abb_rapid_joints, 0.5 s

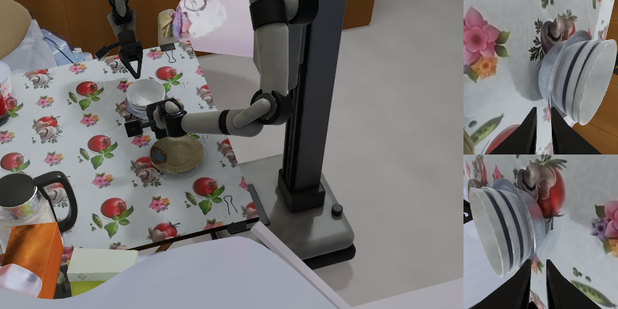R joints -59 43 -89 -61 100 45 -44, 421 -176 63, -4 78 -63, 3 -63 -78, 14. L joints -24 48 -52 -101 112 38 10, 409 29 62, 11 -77 -63, 8 -63 77, 13. Torso joints 603. Base. Camera 634 1497 1511, -20 -64 -74, -95 30 0
T_ROB_R: MoveAbsJ [-58.7,42.6,-88.6,-60.7,100.1,44.6,-44.1], vmax, fine, tool0;
T_ROB_R: g_MoveTo 13.6;
T_ROB_L: MoveAbsJ [-23.5,48.3,-52.1,-101.0,112.1,37.9,9.7], vmax, fine, tool0;
T_ROB_L: g_MoveTo 12.7;
Set_torso [603.4];
Set_base [0.0,0.0,0.0];

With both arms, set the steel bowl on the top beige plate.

T_ROB_R: MoveAbsJ [-55.5,39.7,-87.9,-59.6,100.5,42.8,-43.8], vmax, fine, tool0;
T_ROB_R: g_MoveTo 14.2;
T_ROB_L: MoveAbsJ [-24.9,42.4,-55.9,-94.1,109.5,37.1,4.4], vmax, fine, tool0;
